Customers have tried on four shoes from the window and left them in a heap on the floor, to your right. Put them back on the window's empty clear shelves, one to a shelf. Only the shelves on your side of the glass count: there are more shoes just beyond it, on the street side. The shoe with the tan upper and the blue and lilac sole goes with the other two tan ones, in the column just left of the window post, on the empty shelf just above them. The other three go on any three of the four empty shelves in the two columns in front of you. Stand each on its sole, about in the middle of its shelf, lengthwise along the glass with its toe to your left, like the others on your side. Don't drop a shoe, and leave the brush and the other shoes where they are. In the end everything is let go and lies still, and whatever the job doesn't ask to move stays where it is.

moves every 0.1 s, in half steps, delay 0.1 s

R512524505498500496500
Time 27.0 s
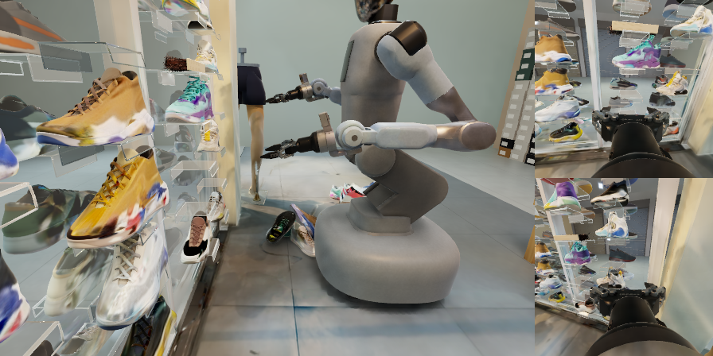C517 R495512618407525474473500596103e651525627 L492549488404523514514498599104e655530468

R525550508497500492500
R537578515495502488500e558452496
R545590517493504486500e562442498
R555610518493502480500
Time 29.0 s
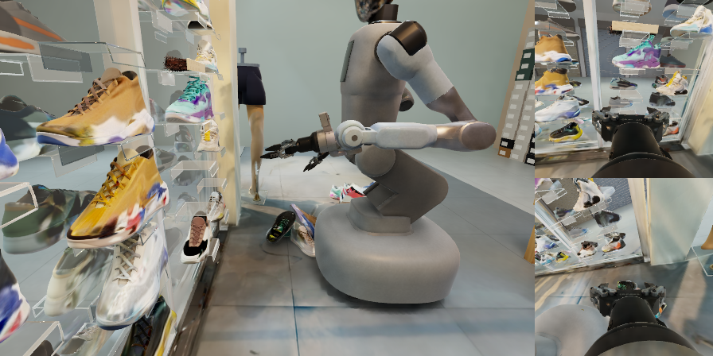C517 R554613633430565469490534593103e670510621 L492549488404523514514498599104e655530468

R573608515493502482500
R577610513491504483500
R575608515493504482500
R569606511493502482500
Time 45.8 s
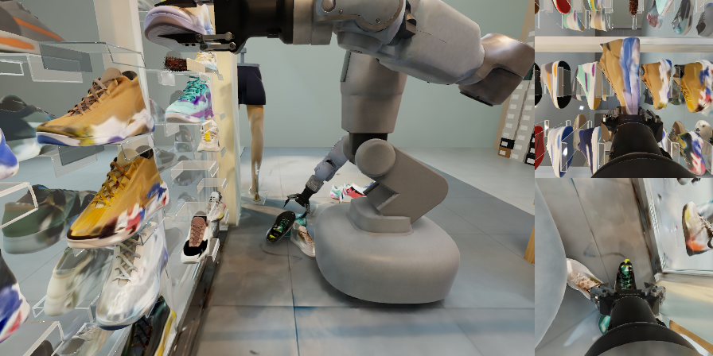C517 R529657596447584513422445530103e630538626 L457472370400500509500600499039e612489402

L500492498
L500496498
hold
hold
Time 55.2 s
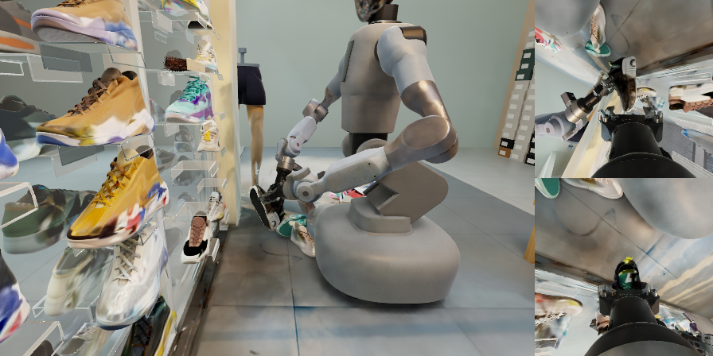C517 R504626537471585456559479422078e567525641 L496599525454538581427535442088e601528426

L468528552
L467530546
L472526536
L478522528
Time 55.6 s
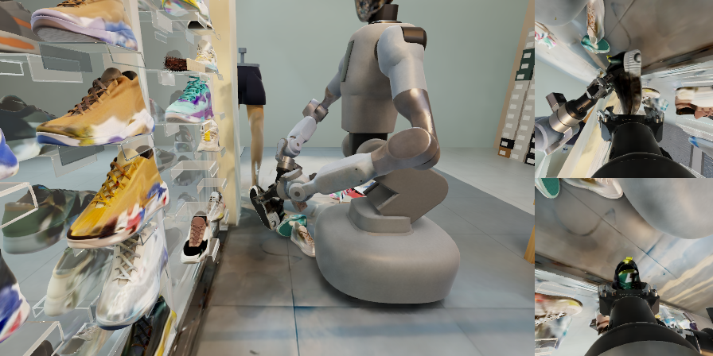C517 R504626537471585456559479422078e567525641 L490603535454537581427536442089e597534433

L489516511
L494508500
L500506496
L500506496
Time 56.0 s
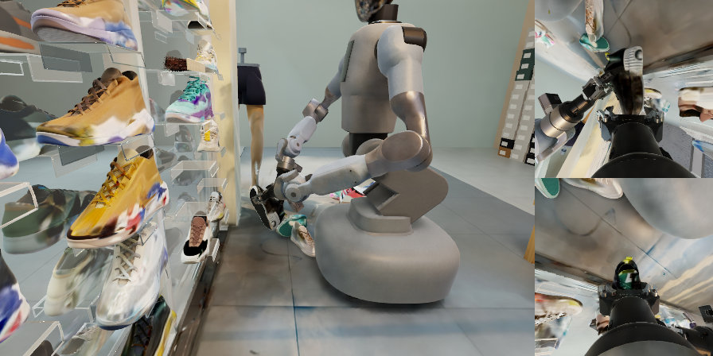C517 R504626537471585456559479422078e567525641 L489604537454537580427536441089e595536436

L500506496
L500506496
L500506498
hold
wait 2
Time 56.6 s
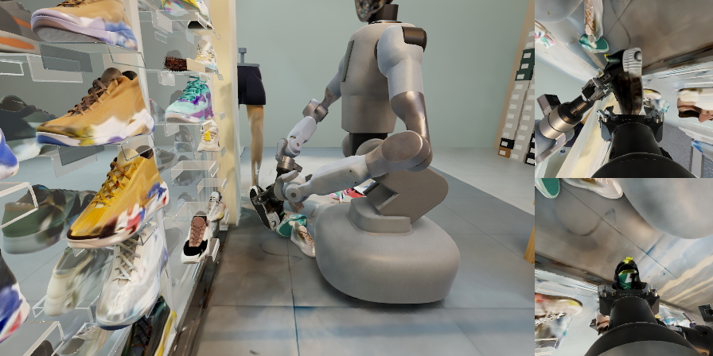C517 R504626537471585456559479422078e567525641 L489605537454538580428536441089e595536436

hold
L500500500500500500460
L500500500500500500460
L500500500500500500460
L500500500500500500460
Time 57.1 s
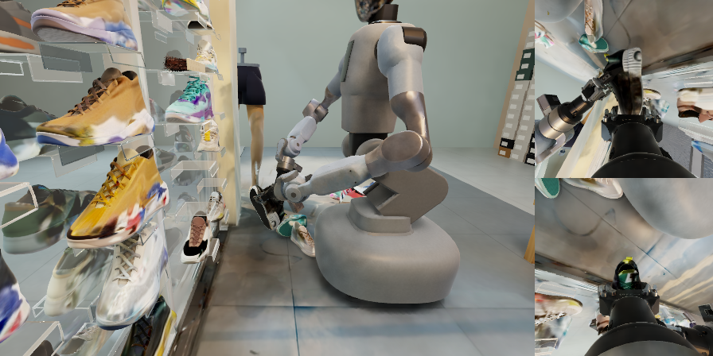C517 R504626537471585456559479422078e567525642 L489605536454538580428536441055e595536436

L500498500500500500460
L500498502500500500460
L500498502500500500460
hold
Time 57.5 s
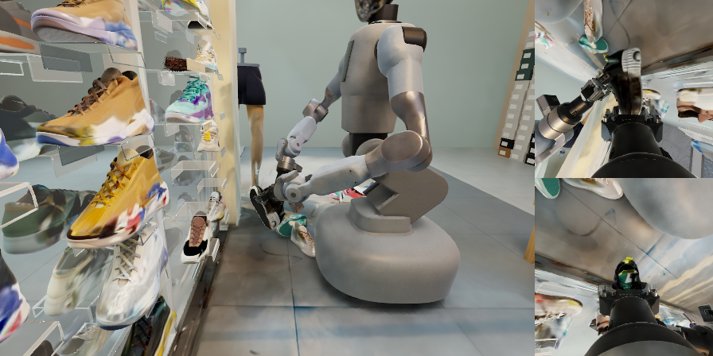C517 R504626537471585456559479422078e567524642 L489605536454539580428536441054e595536436

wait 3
R500500500500500500527
R500500500500500500527
R500502500500500500523
R504504502502500500508
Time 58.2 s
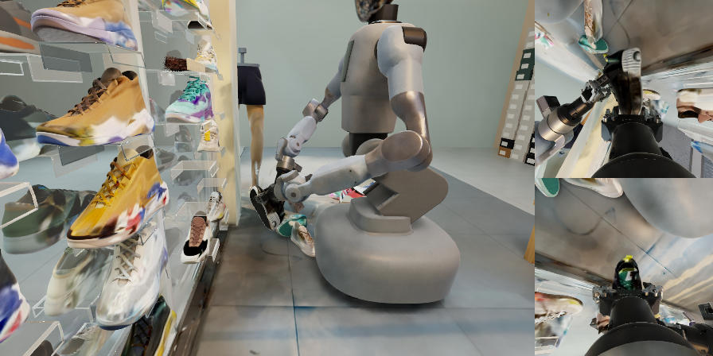C517 R503625537470584455559479422102e567524642 L489605536454539580428536441054e595536436

R504504502
R506504502
R506504500
R504504500
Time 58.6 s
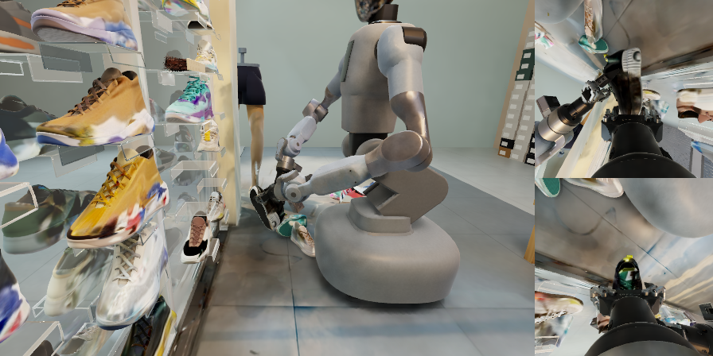C517 R503625537470585456559480421103e568524642 L489605536454539580428536441054e595536436

R511480511
R518456525
R523440546498506496500
R530436562495512492500e527446566
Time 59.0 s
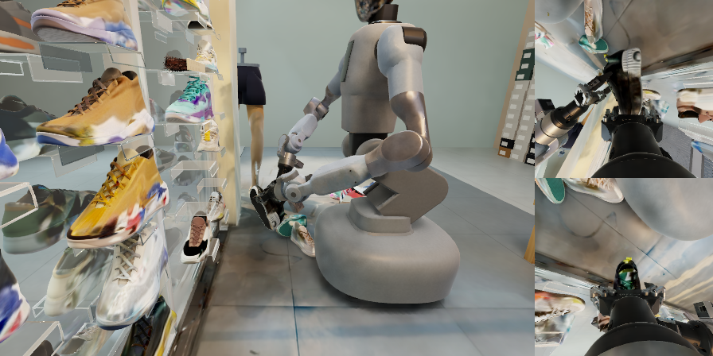C517 R507619542471585456557479421103e571520648 L489605537454539580428536441054e595536436

R536470588497530482500e537448564 L494492494508494497490
R537500600496542476500 L487484489516486495490
R539518606496546472500 L480480477525478490490
R542522607496548472500 L478480469531474486490
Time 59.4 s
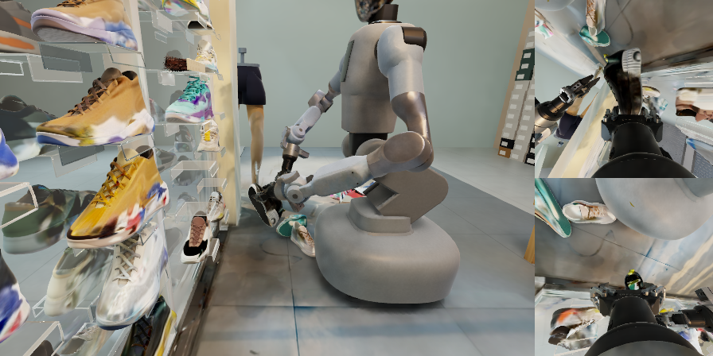C517 R516617561475589461529468410103e579512659 L486601535448531580434545440054e598537437

R541526603496548472500 L473478458535472486490
R545534601496546472500 L471476452537470485490
R545544595496548472500 L470482444537468485490
R547554595498548472500 L472484440537470485490
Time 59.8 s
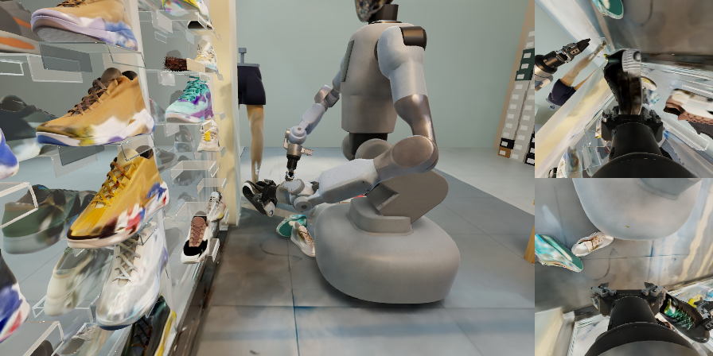C517 R525623580481591464490462408103e588506664 L480594526434515573453567443054e604539441

R550564587498548472500 L473488434537470485490
R550572583498548472500 L473490430537470483490
R551584575498548470500 L477496427537470483490
R551590571498548470500 L479498425537470485490
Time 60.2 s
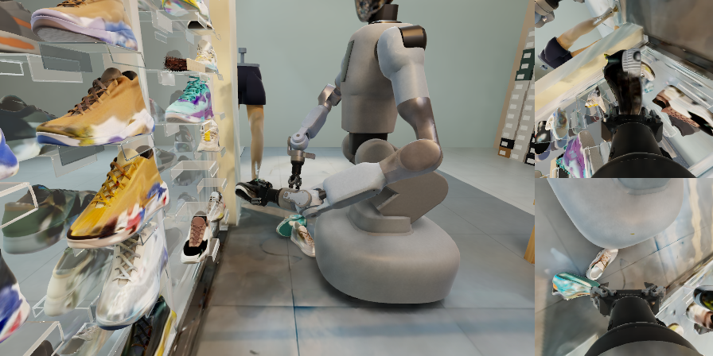C517 R536637595489594467451466420103e594507665 L474590512420504560472586457054e610542446

R550596563498548472500 L480504421539470485490
R552600561498548472500e522548470 L482506417539470485490
R550604551498544474500e519558461 L486512417537470485490
R545606543498540474500 L490516418535472486490
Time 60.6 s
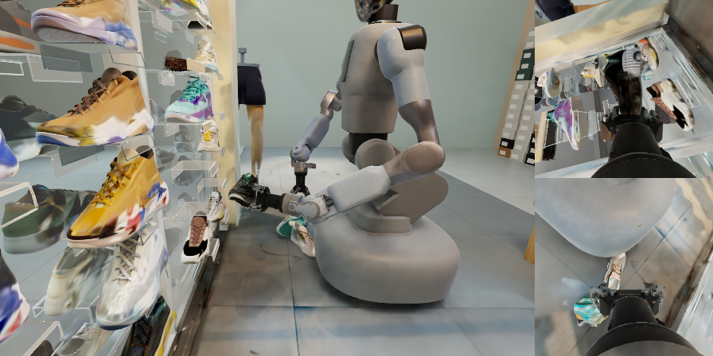C517 R546656604497594465422476442103e596515659 L469590496409498541488597479054e615544452

R529600520499526484500 L495520432529478486490e513502511
R515592507501514492500 L498518444523482488490e508500505
R508568497502506496500 L499516460518486493490
R500548498 L502514468514488493490
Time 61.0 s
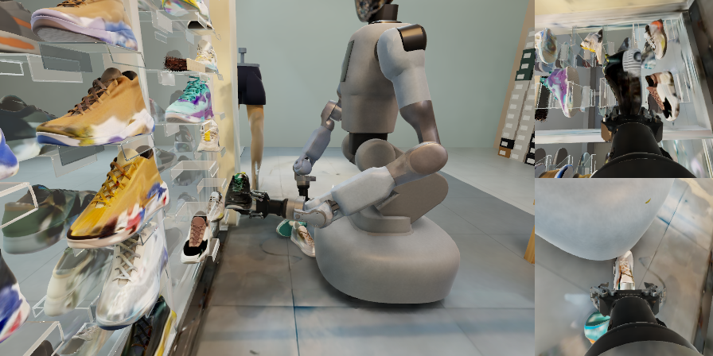C517 R550674603500593464414482453103e595526650 L468593483404498527497600496054e617544455

R494524504 L503510484508494495490
R496508504 L502504496
R496500506
R496500504
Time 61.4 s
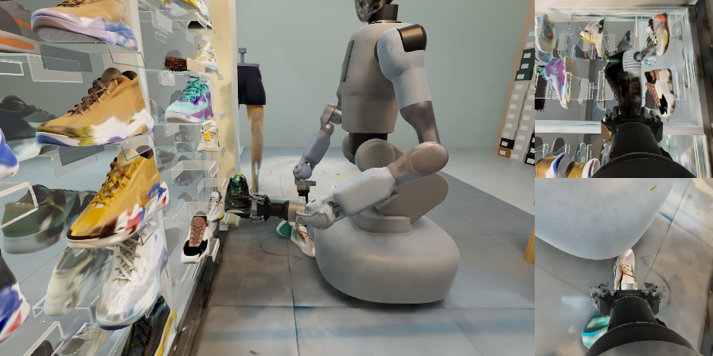C517 R550677603500593464414482453103e594529647 L468594481403500523500600499054e618545456

R496500504
R496500504
R496500504
hold
hold
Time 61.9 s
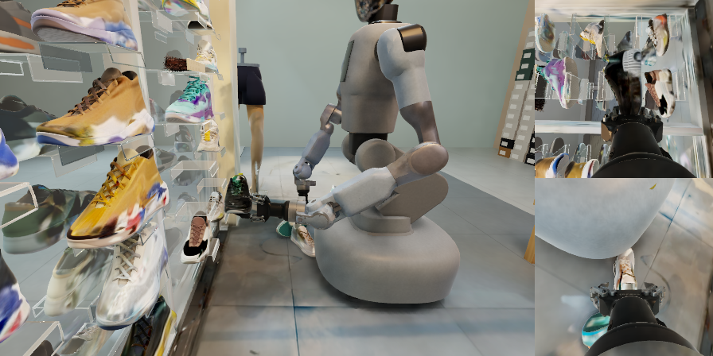C517 R550677604500594465414482453103e594529646 L468594481403500524500600499054e617545456

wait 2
R502516496502500502500 L478500502
R503532490506500506500 L454500501
R507542481506500504500 L430498503498502500490
R511542479504498502500 L422500503
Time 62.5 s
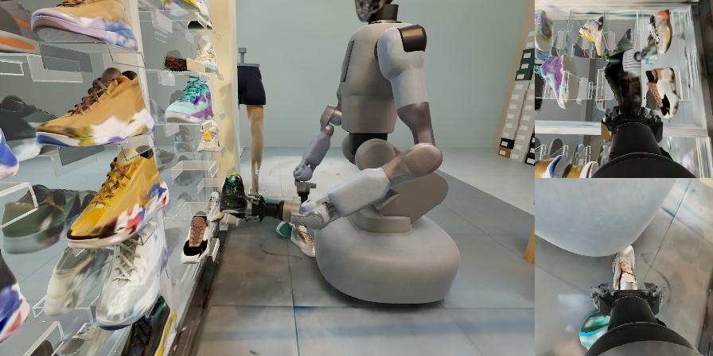C517 R549682602497594467414481452103e593532643 L461594481403499524499600499054e611546457

R507540491 L420500502
R502534494 L418502502e420502500
R500532494 L418504502e416498500
R501532492 L418502502
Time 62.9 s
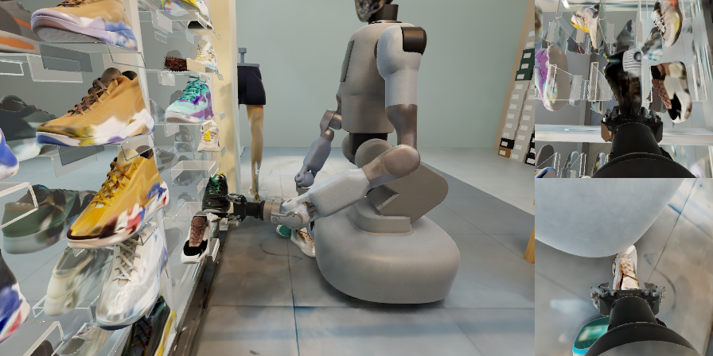C517 R550689600497595469415481451103e591537636 L444594482403500525499600499054e596547459

R501530492 L422500499
R502528494 L426500503
R502516498 L446506500
R502506502 L464512499
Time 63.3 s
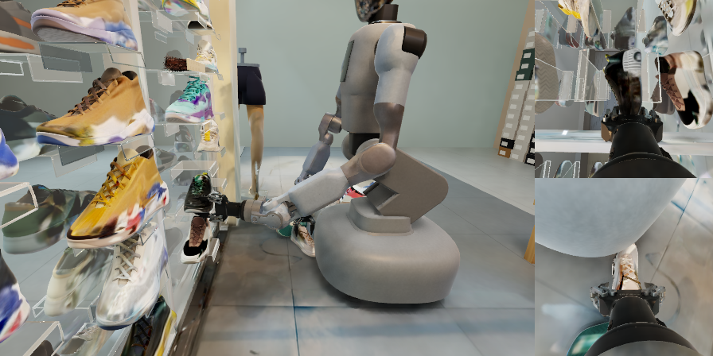C517 R550694598497595469415481451103e589539631 L430593482403499525499600499054e582546461

L484522499
L496524500
L500514502e487494493
L500506502e493496490
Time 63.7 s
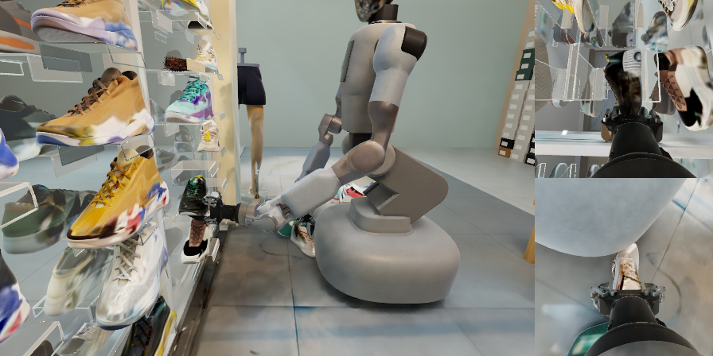C517 R550694599497595469415482451103e588540630 L428597482403500524500600500054e577545462

hold
hold
hold
hold
R500500498500500502460 L500500498498500500528
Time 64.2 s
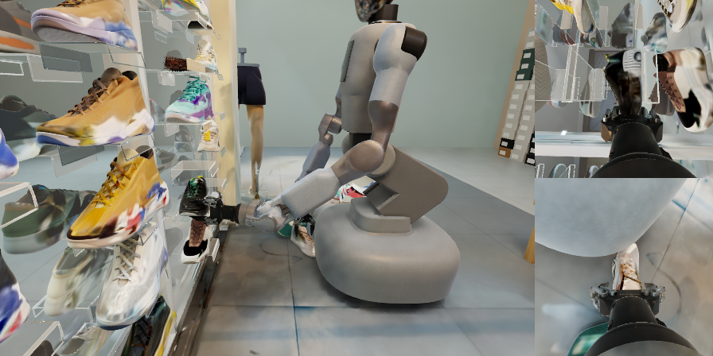C517 R550694598497595469415482451103e588540630 L428597482403500525500600499054e576544462

R500500498500500502460 L500500498498500500528
R502500498500500500460 L500502498500500500523
R502500500500500500460 L502504500500500500508
R502502502500500500460 L504508502
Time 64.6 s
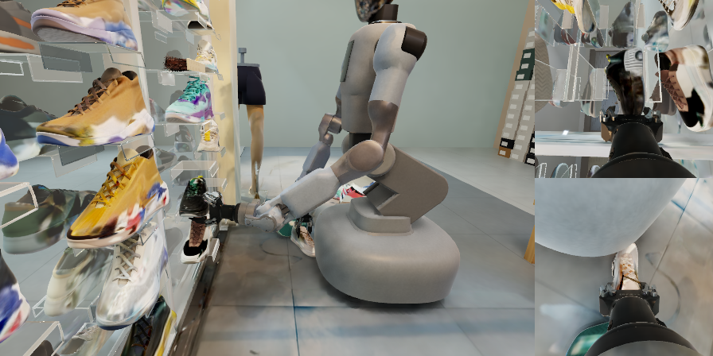C517 R550694598496595469415481451072e588540630 L428596482403499524498600499079e576544462

R502502502500500500460 L504508502
R502502502500500500460 L502506502
L502504500
hold
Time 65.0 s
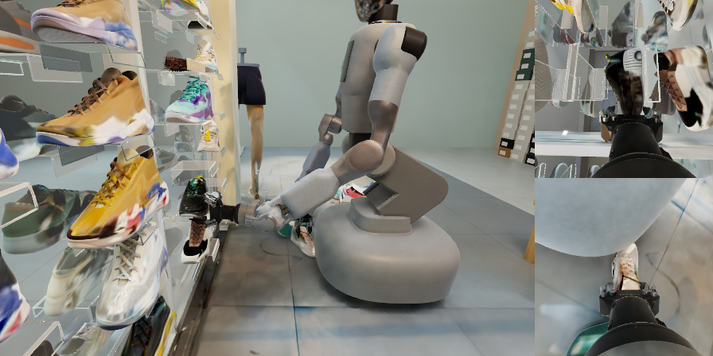C517 R550694598496595468415481451072e588540630 L428596482403499525499600499080e577545461

hold
L526502494
L549500489
R492478497 L577502479
R483454491 L589498476
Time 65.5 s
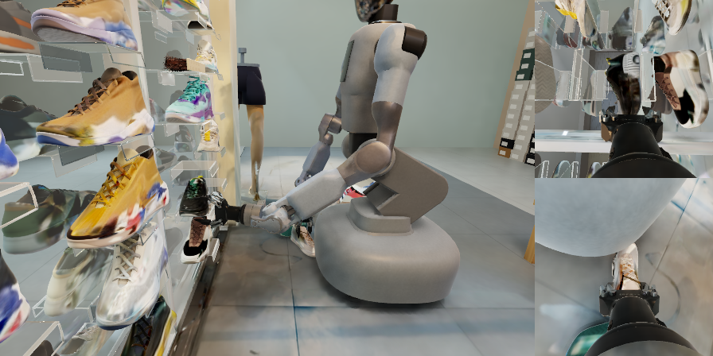C517 R550693599497595469415482451072e589538633 L437597480403499525499600498080e585545458

R464420478 L597498477
R450402467 L599496479
R443390454494502502490 L604490493494508500500e591478448
R444388446492502503490 L609484508486514503500e586468440
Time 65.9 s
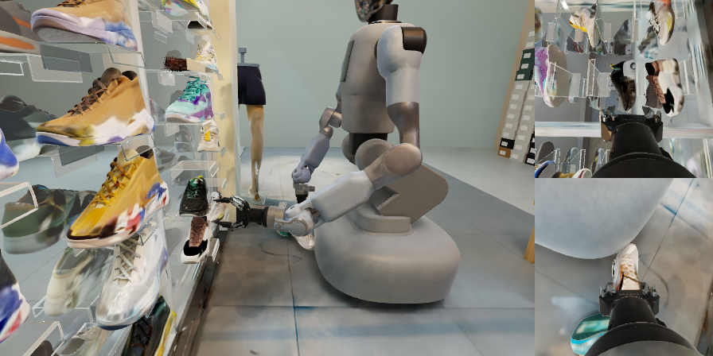C517 R543676597498595470414483452072e592531644 L457597476404500526499600497080e603543450

R447392434488506505490 L611480538474524506500
R449396427486512505490 L613478564468534508500
R454400411480518503490 L613478566466536508500
R457408401476522504490 L613484564465536508500
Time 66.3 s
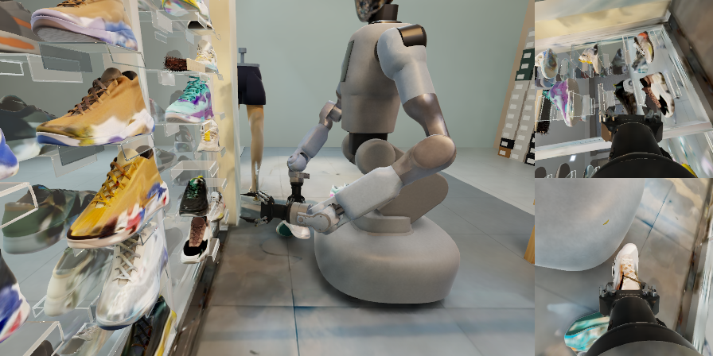C517 R534656584494592462410478462072e594526650 L479593485411503545491597476080e616535437

R457414395474524504490e530508494 L615490562466536506500
R459416395472528504490e533514488 L614492556468534506500
R454414393470530504490 L599496543472528506500
R455412395470530504490 L587500536476524506500
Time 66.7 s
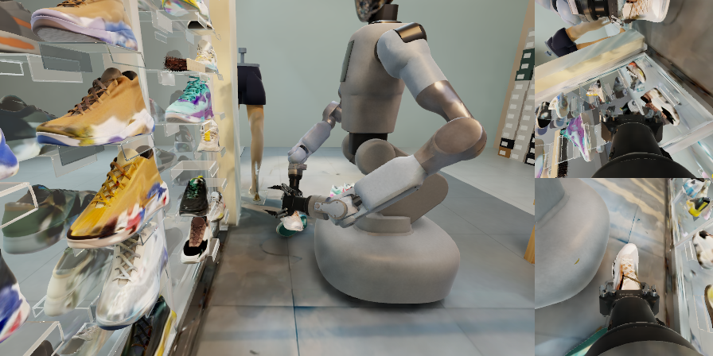C517 R526640564483584448405472485072e599528649 L501593496424512563478588457080e623524426

R449408401470530506490 L564500524484518503500
R447404403470530506490 L547500517488512501500
R448402409470530504490 L523500508494506500500
R446400414468530504490 L508498505
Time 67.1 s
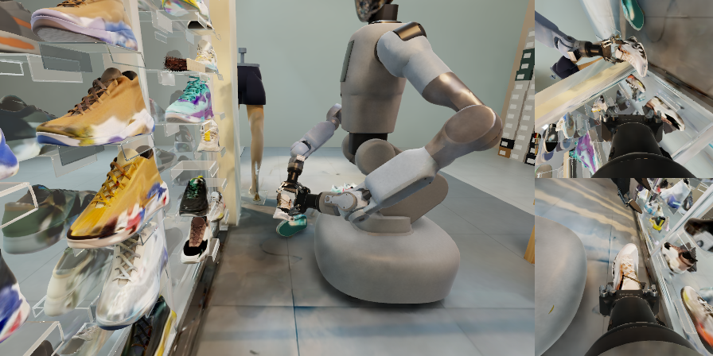C517 R516622545469572438406470513072e604531645 L511593500430517569472583451080e625518421

R451412429472528504490 L500496502
R458424443478524504490
R469442460484516503490
R476452470486512503490e518516475
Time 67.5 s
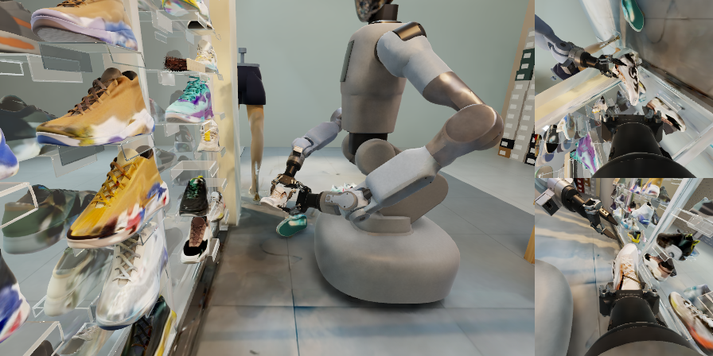C517 R508608534457561434410472533072e608535639 L511593500430517569472583452080e625518421

R485472487492508503490e515510483
R491484493
R494492498
R494492498
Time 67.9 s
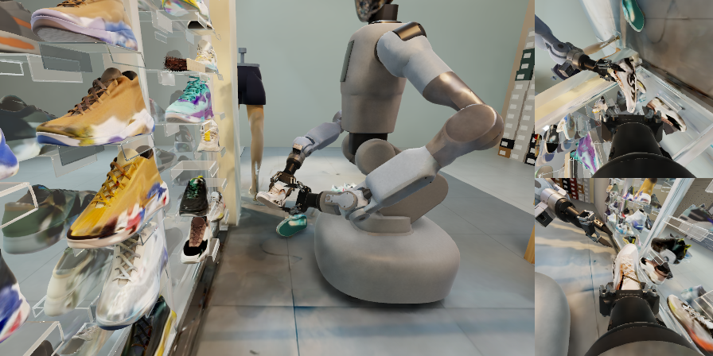C517 R507606532455559433411473536072e610537637 L511593500430517569472583452080e625518421

R494492498
R494492498
R496492498
R498494498
hold
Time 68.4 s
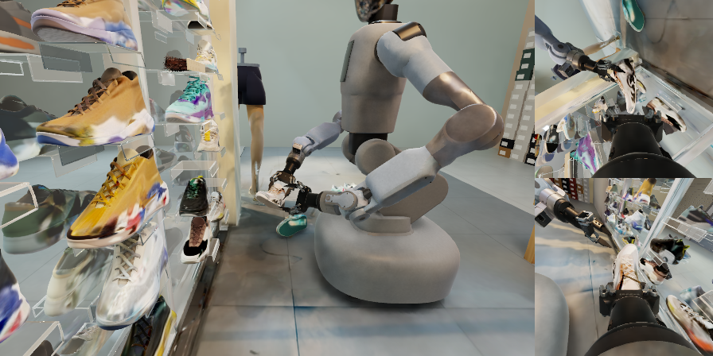C517 R506605532454559433411472537072e610537637 L511593500430517569472583452080e625518421

hold
hold
L483510515500500500490
L466518530502498498490
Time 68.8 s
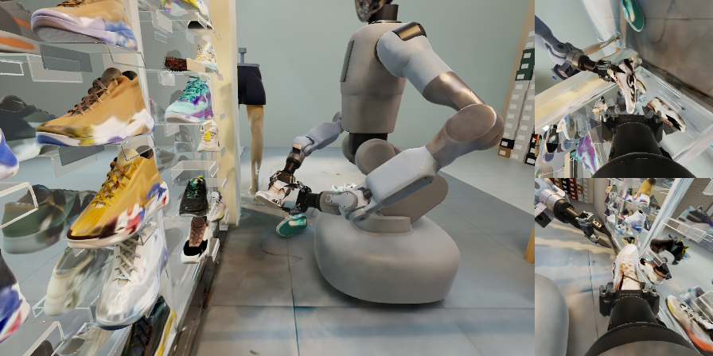C517 R506605532454559433411472537072e610537637 L510594501430517569473583451078e624520422

L451518542504498498492
L447518546
L447514544
L451512542
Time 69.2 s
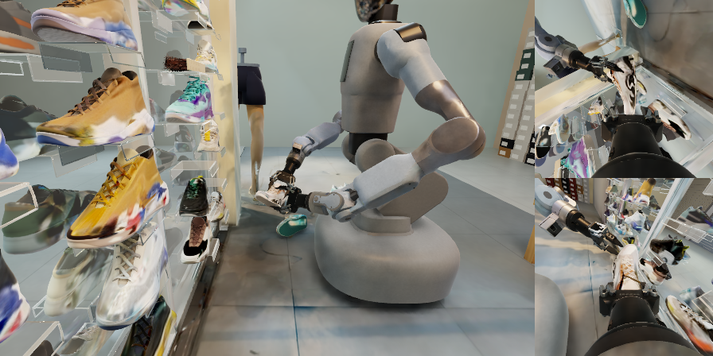C517 R506605532454559433411472537071e610537637 L501597510430517569474584453070e620527428

L460510533
L466508528
L481506515
L492502505
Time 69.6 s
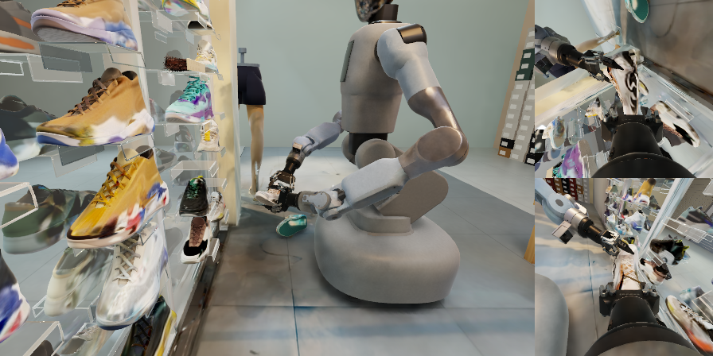C517 R506605532454559433411472537071e610537637 L495598516430517569474584453070e616532432

hold
hold
hold
L498502500500498500460
L498500500500498500460
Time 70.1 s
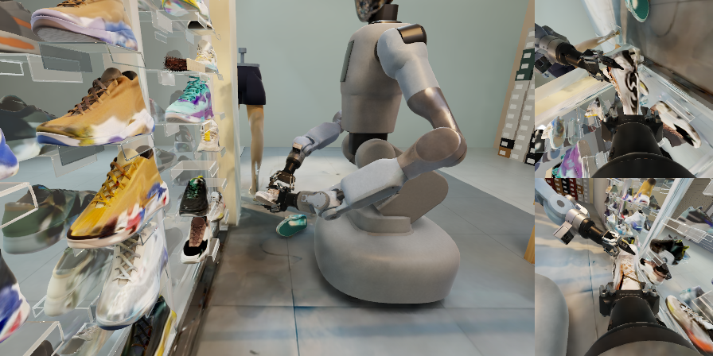C517 R506605532454559433411472537071e610537637 L494599515429517569474584453060e615532433

L500500500500500500460
L500498500500500500460
L500498502500500500467
L500498502500500500467
